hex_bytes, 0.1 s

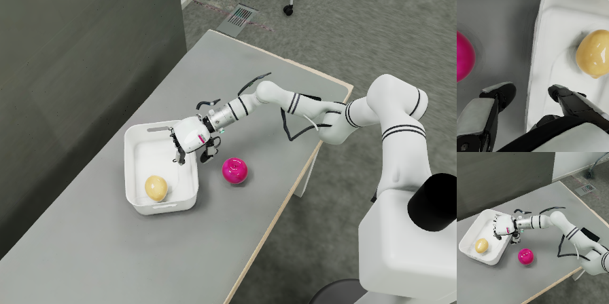R -111 1077 639, -18 98 -3, -95 -18 -25, 46, tips 35 35 149, 34 107 156, 9 70 85, -9 71 80, -29 73 76. Camera 1143, 0 85 53, 100 0 0

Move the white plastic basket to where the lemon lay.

7F57FE8338067EF802B3E7F88327FC7F77D27F8800800800800800800800800800
